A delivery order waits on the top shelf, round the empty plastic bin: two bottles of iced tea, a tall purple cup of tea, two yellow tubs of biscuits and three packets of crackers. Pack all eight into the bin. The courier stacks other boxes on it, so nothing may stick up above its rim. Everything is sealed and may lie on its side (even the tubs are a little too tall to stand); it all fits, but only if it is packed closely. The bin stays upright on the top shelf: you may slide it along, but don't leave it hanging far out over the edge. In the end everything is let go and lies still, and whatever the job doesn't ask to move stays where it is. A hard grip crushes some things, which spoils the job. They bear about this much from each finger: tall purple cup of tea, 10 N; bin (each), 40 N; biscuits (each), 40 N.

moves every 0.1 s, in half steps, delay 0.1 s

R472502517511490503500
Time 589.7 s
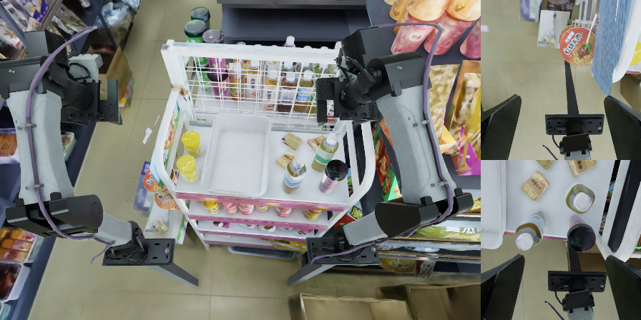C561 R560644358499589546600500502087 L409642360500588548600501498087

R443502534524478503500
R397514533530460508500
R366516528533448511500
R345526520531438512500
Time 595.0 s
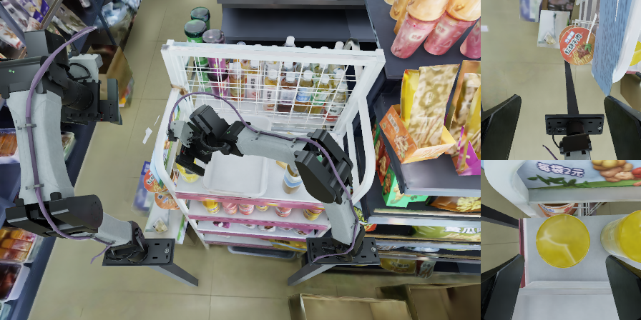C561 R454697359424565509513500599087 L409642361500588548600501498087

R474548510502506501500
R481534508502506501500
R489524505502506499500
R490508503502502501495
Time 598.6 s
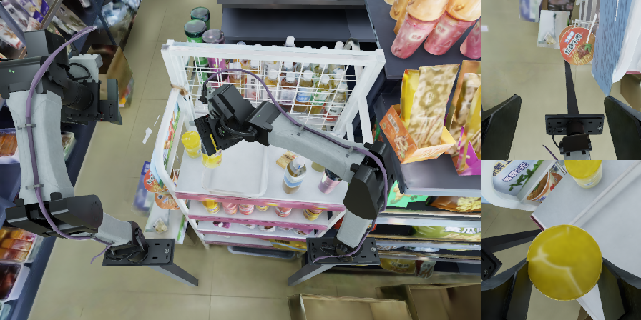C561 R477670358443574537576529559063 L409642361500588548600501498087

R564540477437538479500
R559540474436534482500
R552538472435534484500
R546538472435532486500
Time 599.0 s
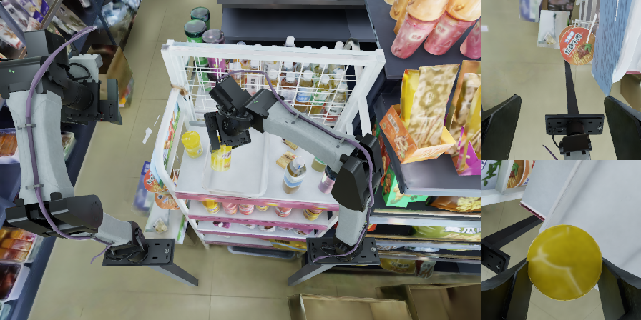C561 R483675358457586527588533535063 L409642361500588548600501498087

R541536469434532489500
R533536471434530491500
R529534470433530491500
R520534475438526494500
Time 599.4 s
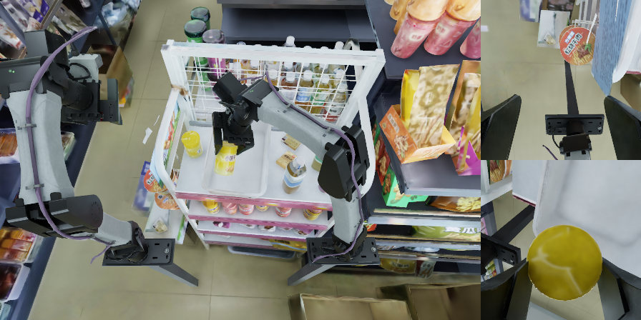C561 R486681358464593509593535512063 L409642361500588548600501498087

R514534477442524495500
R508532479453520497500
R506528484461516497500
R509522483474510495500
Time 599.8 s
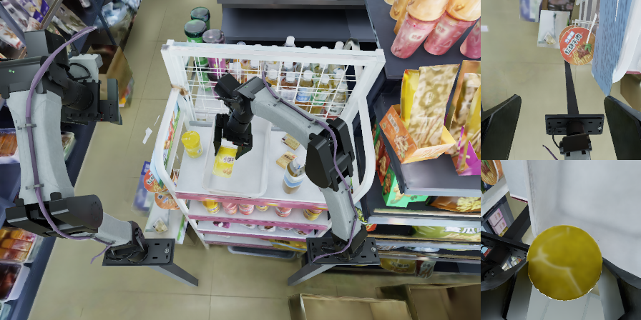C561 R485688359465594495594534495063 L409642361500588548600501498087

R514516485482506495500
R520508483486504496500
R520504483486502496500
R520504483486502496500
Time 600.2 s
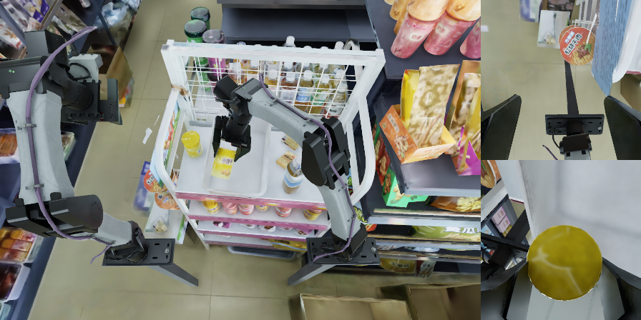C561 R484690359466594492594533492063 L409642361500588548600501498087

R520504483486502496500
R520504483486502496500
R520504483486502496500
R520504483488502495500
R516504485489502497500
R512504486491502497500
R507502488495500497500
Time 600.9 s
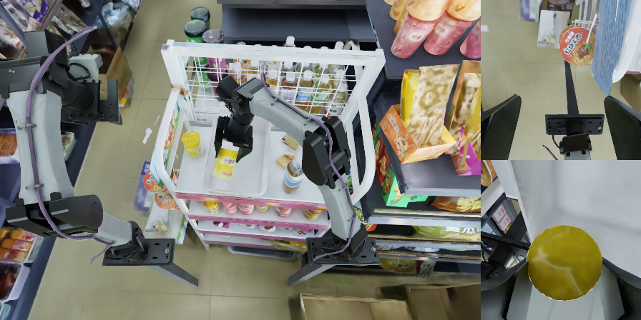C561 R486690358467594489594532490063 L409642361500588548600501498087

R502500493
hold
hold
hold
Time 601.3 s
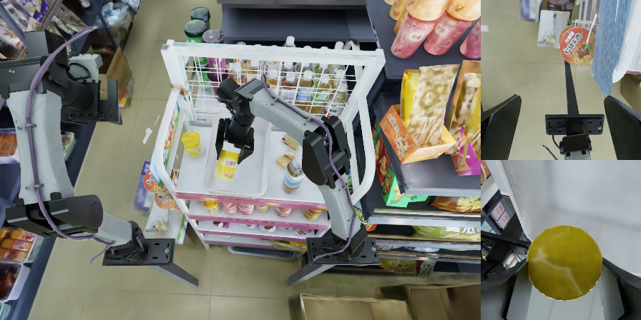C561 R487691357468594487595531489063 L409642361500588548600501498087

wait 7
R501496502
R501496502
hold
hold
R484522511506500505500
R471546521512500505500
R461570524512500507500
R456584528512500505500
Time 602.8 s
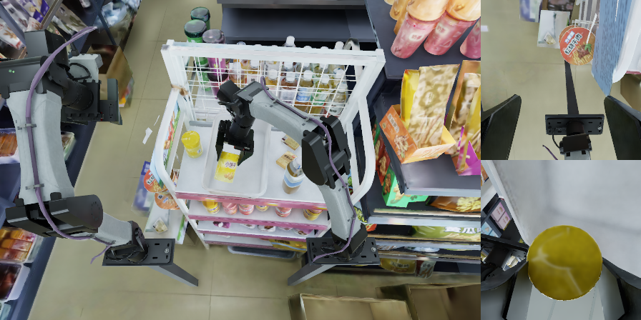C561 R486694357468594487594531488063 L409642361500588548600501498087

R458592521509500502500
R463598515
R472594511503500497500
R476584509503500495500
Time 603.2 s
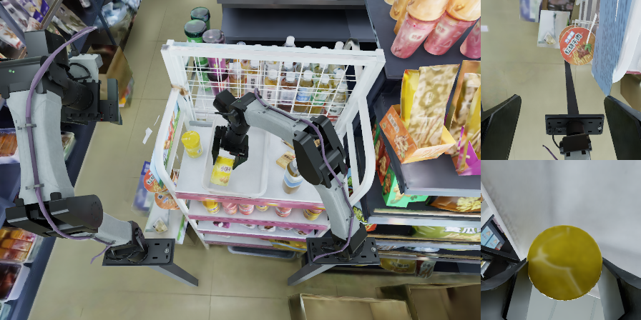C561 R482704358466593489594533489063 L409642361500588548600501498087

R478574509
R481568506501500496500
R489554499499500496500
R496548493494498493500
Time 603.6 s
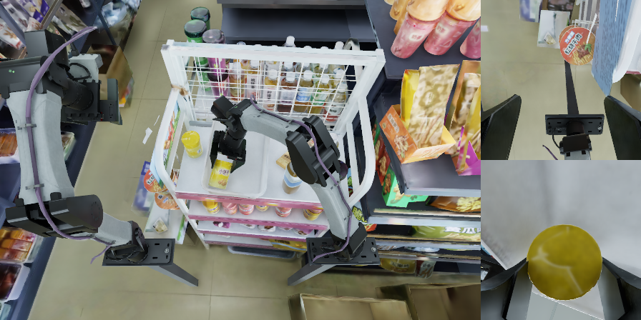C561 R480710359466594490594533488063 L409642361500588548600501498087

R498542492494498493500
R498542492494498493500
R496540493494498495500
R496538493494498495500
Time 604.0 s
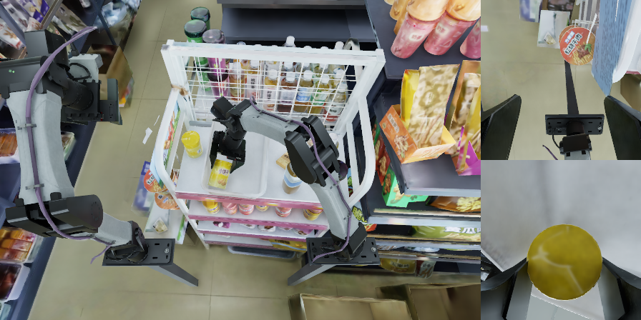C561 R480711359466593490594533488063 L409642361500588548600501498087

R496538493496496495500
R498534494496496495500
R499522496
hold
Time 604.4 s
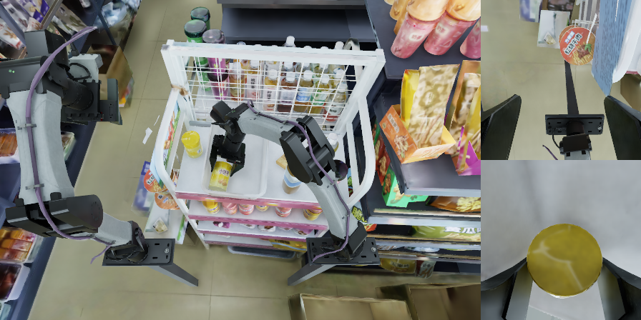C561 R480716358468594486594530487063 L409642361500588548600501498087

R497494505
R499494504
R499494504
R499494504
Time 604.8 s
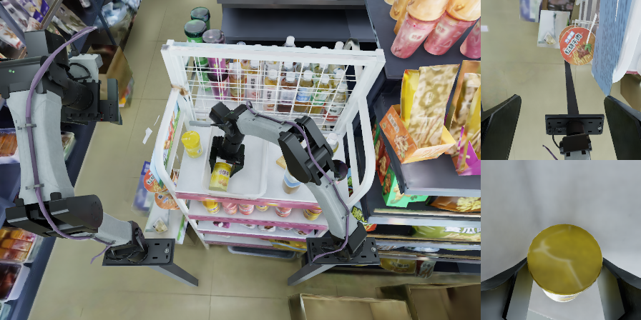C561 R479716357468594486595530488063 L409642361500588548600501498087

R499494504
R501494504
R502496501
hold
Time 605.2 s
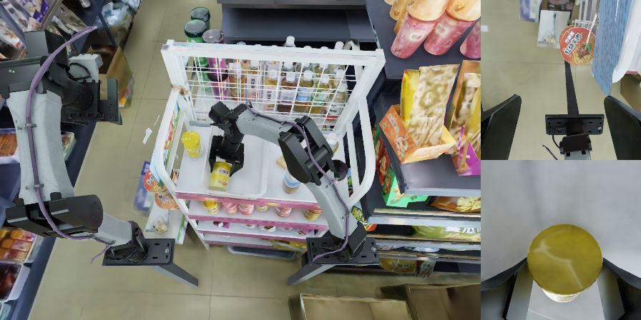C561 R479716358468594487595530489063 L409642361500588548600501498087

hold
hold
hold
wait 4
R504502505502502499514
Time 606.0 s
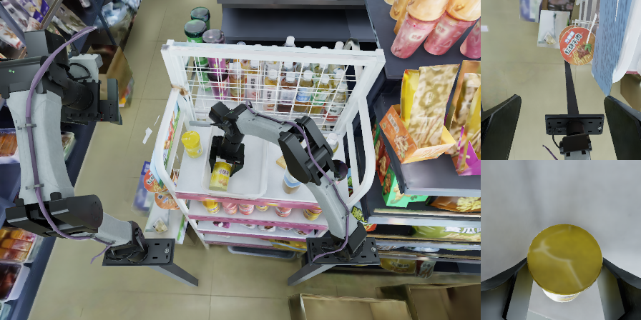C561 R479716358469594487595530489063 L409642361500588548600501498087

R509506510503502495509
R511464503503502495505
R513420496500502494500
R510396493
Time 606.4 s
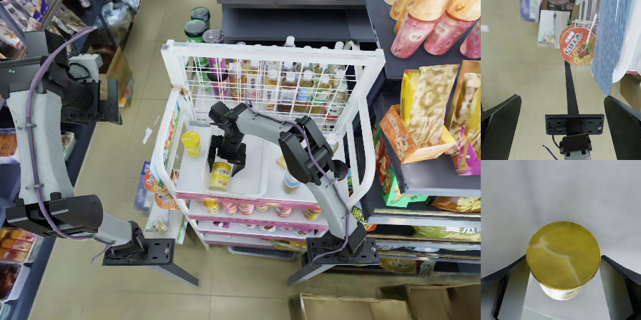C561 R480715358470594486595528488072 L409642361500588548600501498087

R510384493
R511410497507492494500
R511436503512482492500
R506454521529468491500
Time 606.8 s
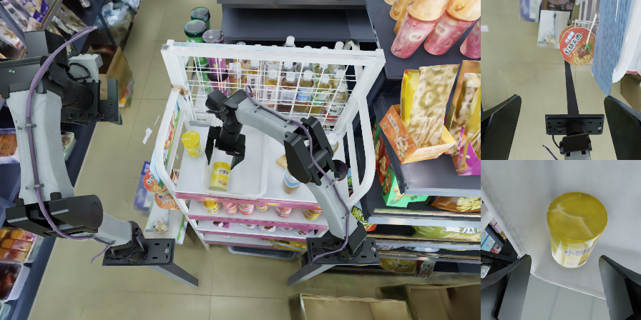C561 R479702359471595487596528490072 L409642361500588548600501498087

R499472532541456492500
R488486537548448492500
R479498540550444493500
R468502547551442497500
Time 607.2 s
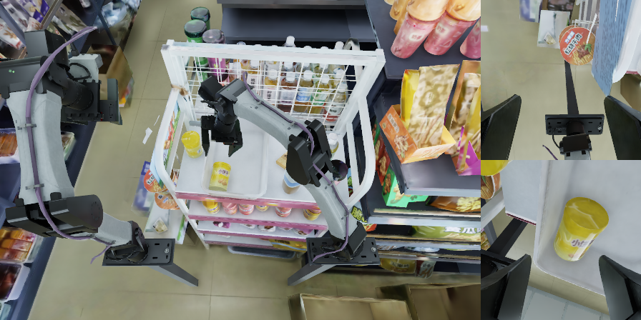C561 R477693364472596502595528515072 L409642361500588548600501498087

R460500554555442502500
R454482556557440508500
R448466555559440516500
R439458554559438522514
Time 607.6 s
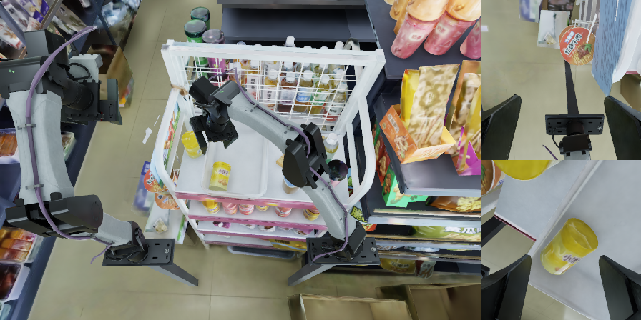C561 R474693369470594514586521546072 L409642361500588548600501498087

R434452551558434526514
R438448550557434531510
R437438548557432535500
R434430545554430542500
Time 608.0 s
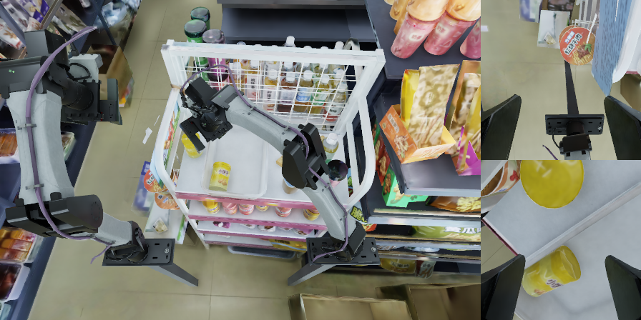C561 R469694374459589521567513573086 L409642361500588548600501498087

R432428545553428545500
R437434540547430546500
R446440543545434547500
R460460541535444542500
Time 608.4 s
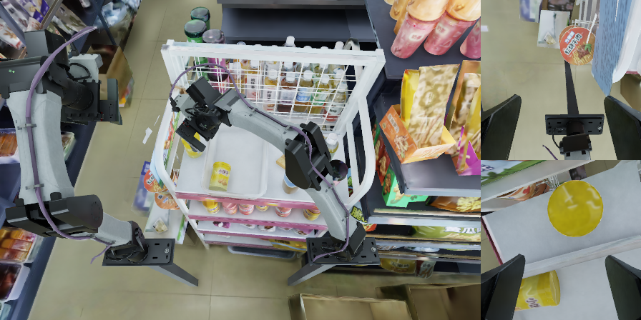C561 R462693378441579517537507593086 L409642361500588548600501498087

R467474537528454538500
R471474530522466531500
R475480522516474526500
R480482508508484519500
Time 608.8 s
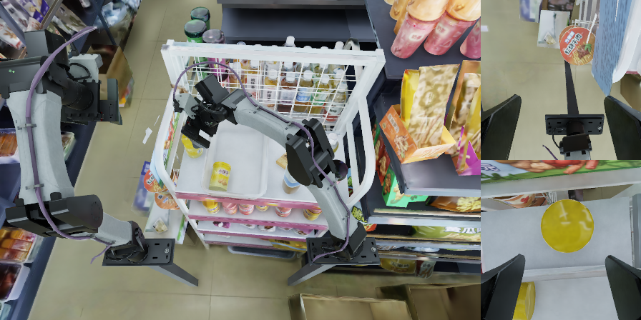C561 R460693382430571511518502598086 L409642361500588548600501498087

R483486499502490514500
R485490500502494512500
R488490502501496510500
R489490503503496510500
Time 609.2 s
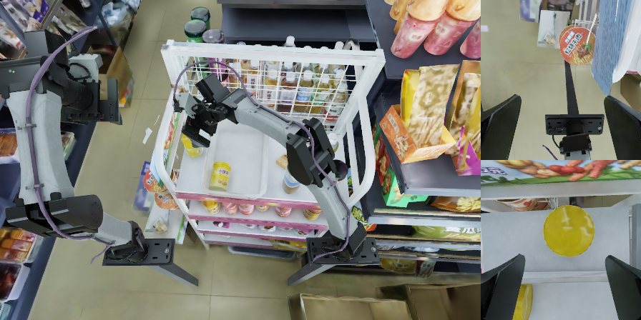C561 R459692382428569509514502599086 L409642361500588548600501498087

R489490503503498510500
R489490503503498510500
R489492503503498510500
R489492503503498510500
R491490505502498508500
R493486504502498508500
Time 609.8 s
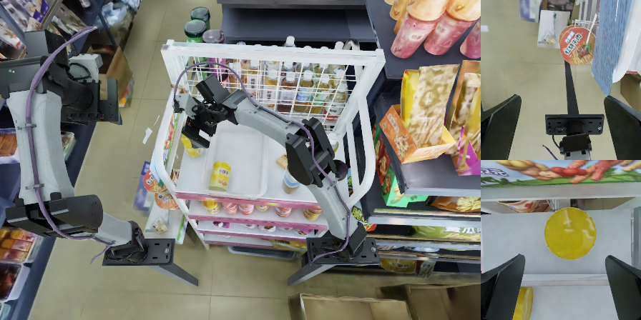C561 R458693381427568508513502599086 L409642361500588548600501498087

R495486506
R499490504
R503494503
R505496503
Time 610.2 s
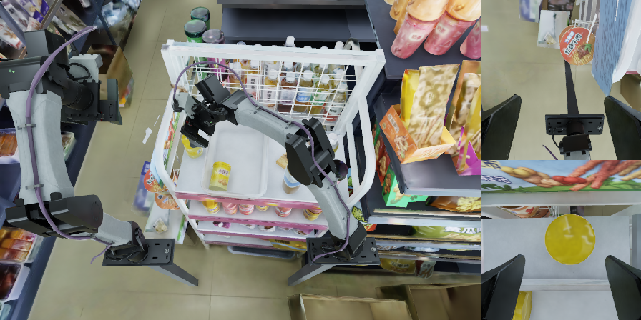C561 R457692382425565508511502599086 L409642361500588548600501498087

R504496501
R502496499
R502494499
R502494499
R501494498
R502494499
R502494499
R502496499
R502496499
R502496499
R502496499
hold
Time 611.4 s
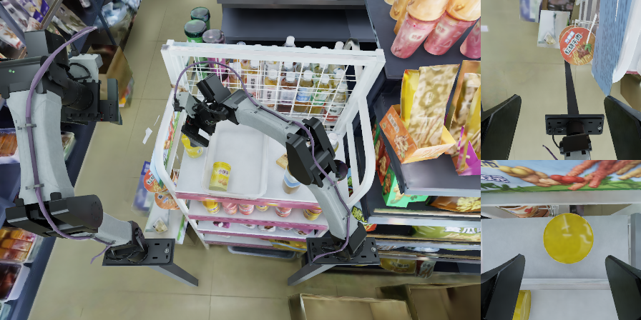C561 R457692382425565508512502599086 L409642361500588548600501498087

hold
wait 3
R484520509504504501500
R466538519508504506500
R458562521508506506500
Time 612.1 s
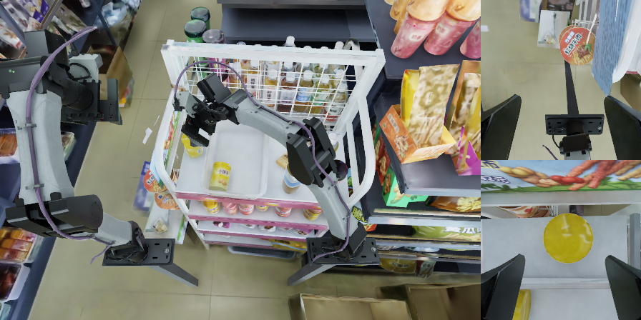C561 R457691382424565508512501599086 L409642361500588548600501498087

R452584521507506504500
R464602513501506496500
R473616500495502489500
R483606491492500488495
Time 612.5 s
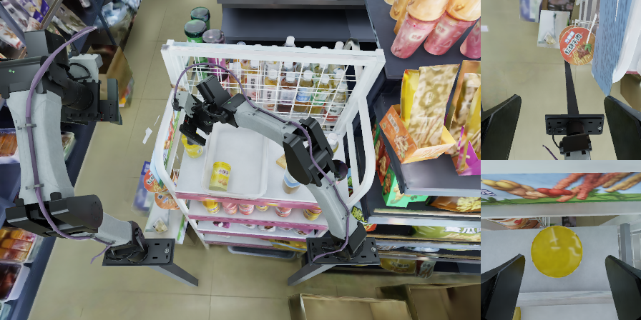C561 R454695386422561512514498599086 L409642361500588548600501498087

R486584489493498492495
R487566491496498493494
R485560492496498495494
R485560492496498495494
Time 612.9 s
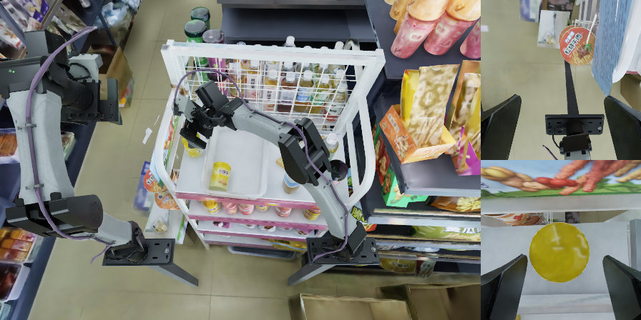C561 R454699385423563511514499599079 L409642361500588548600501498087

R485560492496498495494
R485560492496498495494
R487556491496498493494
R492542494496498495494
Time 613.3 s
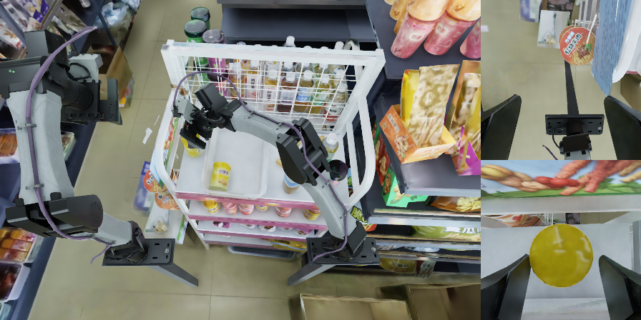C561 R453701385423563511513500599072 L409642361500588548600501498087

R496518499499500498494
R497494505502502501494
R498484507504502501494
R499486504502502501494
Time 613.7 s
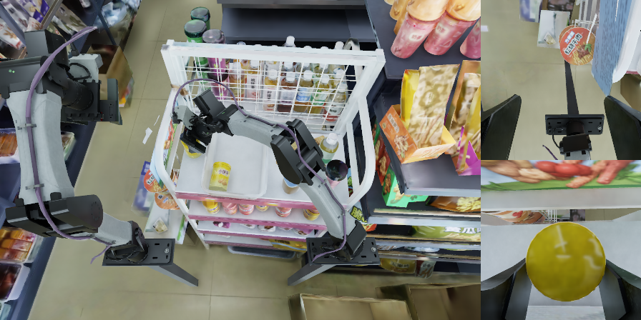C561 R452708383425566508512502599063 L409642361500588548600501498087

R499486504502500501494
R499488504502500501495
R499488504502500501495
R501426502504502505507
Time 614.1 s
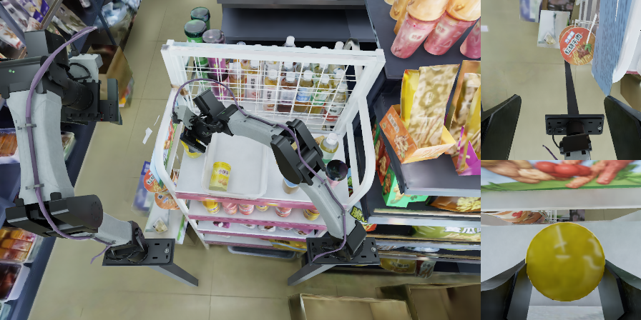C561 R452708383425566508512502599062 L409642361500588548600501498087

R500366500505502509500
R502334501503502522500
R503316503500504535500
R531326493496504528500
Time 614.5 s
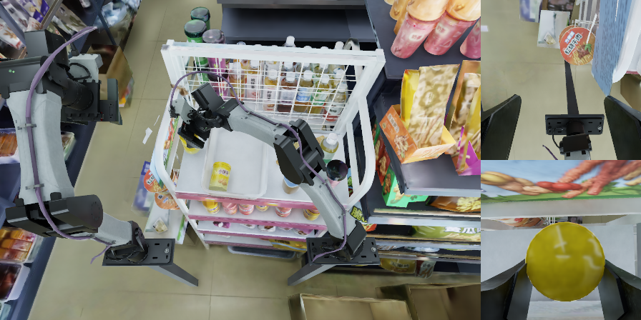C561 R451699384423563510514501599062 L409642361500588548600501498087

R556348485493504519500
R599378489500502494500
R628402489508500472500
R646436485512496450500
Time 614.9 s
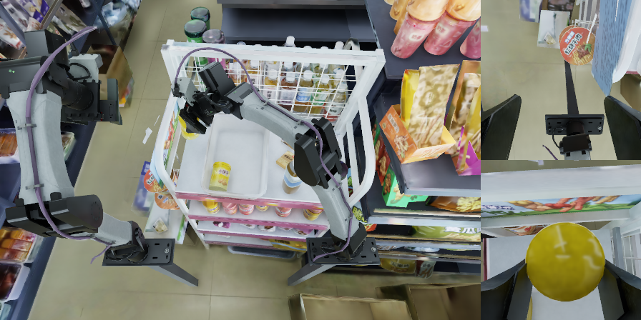C561 R457678385420558514517500599062 L409642361500588548600501498087

R653456487519494438500
R650498492516494428500
R649538495512496421500
R640548500511500419500
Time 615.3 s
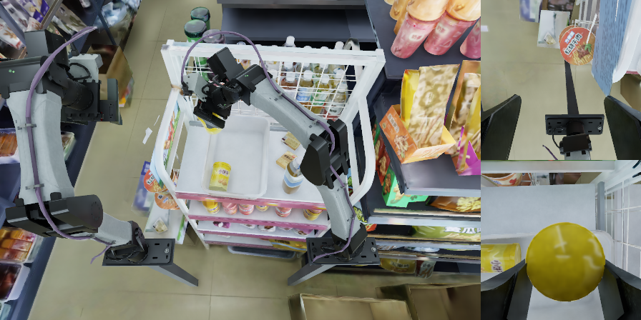C561 R475673385437576519514487598062 L409642361500588548600501498087

R630554502510502422500
R615560507507506427500
R603572509503508432500
R583572513500508446500
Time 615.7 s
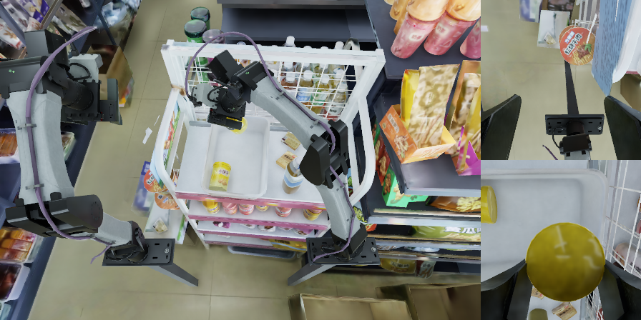C561 R489677386462589525511477597062 L409642361500588548600501498087

R566564511497508457500
R543550504494504473500
R528544496490502482500
R522536491490500486500
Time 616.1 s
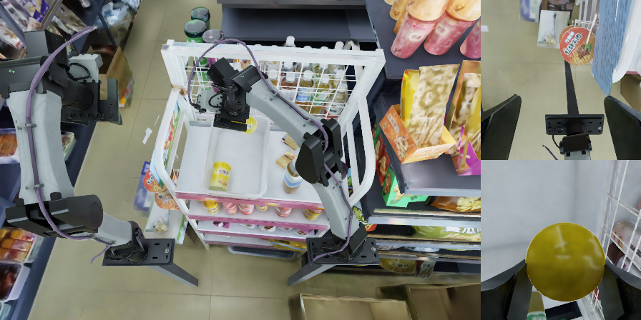C561 R496684389480593529511473596062 L409642361500588548600501498087

R522530489490500488500
R522528489490500488500
R522528489490500488500
R522528491490500488500
R522528491490500488500
R520526490492500488500
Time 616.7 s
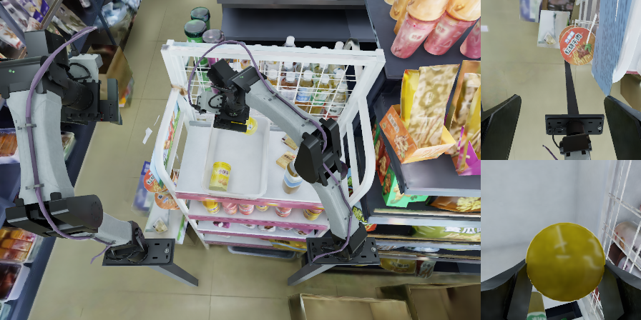C561 R497685389480594528511473596062 L409642361500588548600501498087

R516520489493500490500
R512512492496500493500
R508504498
hold
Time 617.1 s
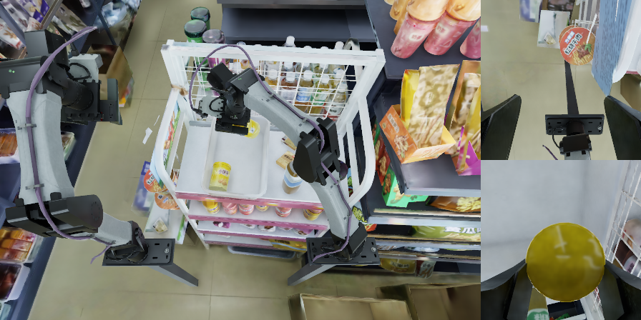C561 R498688388485595525510476597062 L409642361500588548600501498087

hold
hold
R494498514507498510500
R486498529516498518500
R488526535513498517500
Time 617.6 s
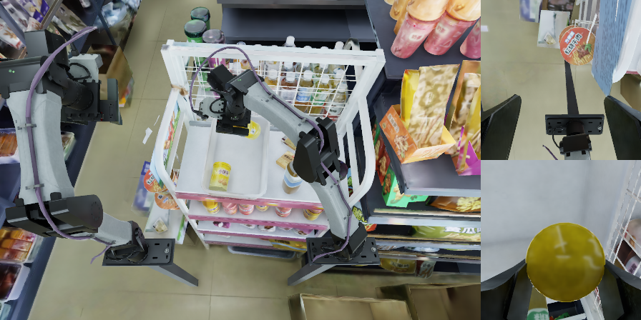C561 R499689387486596525509476597062 L409642361500588548600501498087

R485528546515498521500
R483530547515500521500
R484542543512500517500
R474530531508500514500
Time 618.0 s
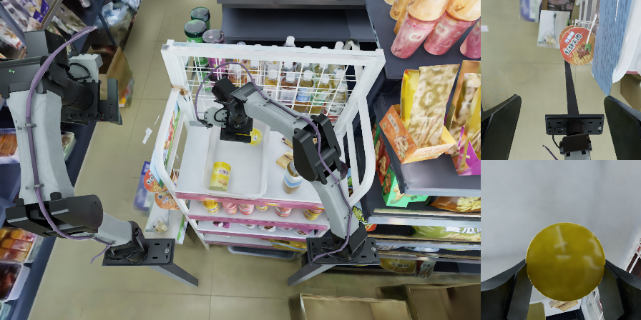C561 R502703389487596524508477597062 L409642361500588548600501498087

R461518524506502513500
R458518521503502510500
R456520520502504508500
R468524526503502511500
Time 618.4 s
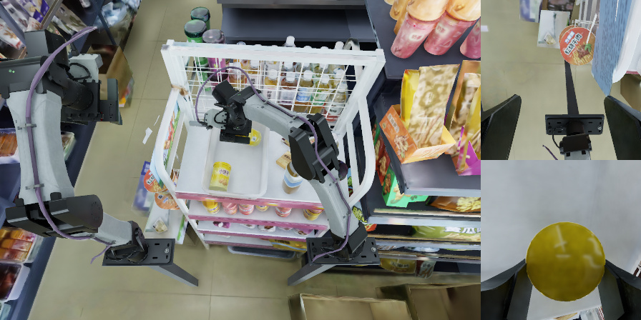C561 R500708392486596525509476597062 L409642361500588548600501498087

R481530527506500513500
R497536518503500510500
R505544509498498507500
R513538500494500502500
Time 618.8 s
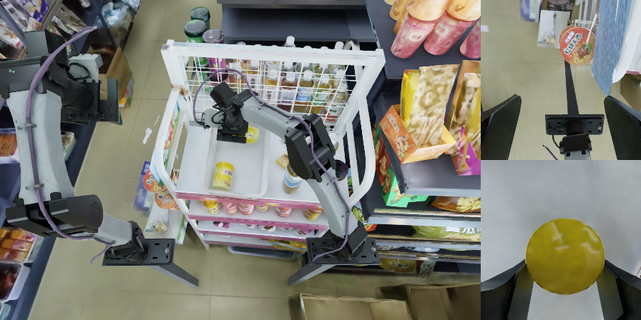C561 R497711394484595528508473596061 L409642361500588548600501498087

R516532499493504498500
R507522504
R502516501
R501512504
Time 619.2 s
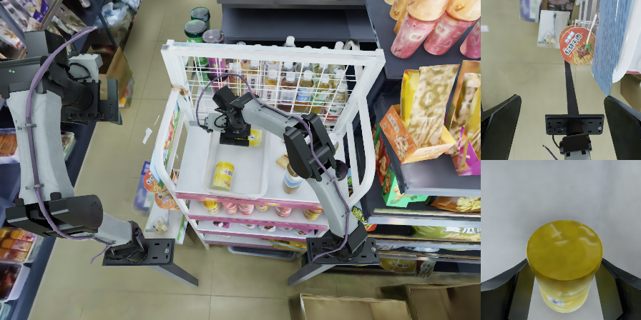C561 R500715393486596525508476597061 L409642361500588548600501498087

R501508504
R501508504
R501508504
R501508504
R499506504
R497504503
